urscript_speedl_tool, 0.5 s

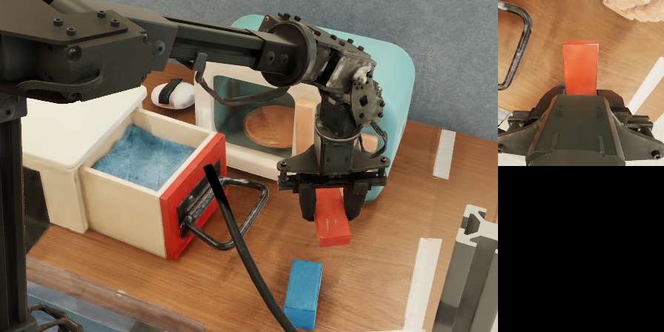R 76 467 494, -3 100 1, 100 2 9, 29. Camera 543, 0 64 76, 100 0 0

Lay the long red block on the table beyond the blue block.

speedl(in_tool([0.005, 0.028, 0.051, 0.01, -0.03, -0.03]), a=5)
rq_move(255)
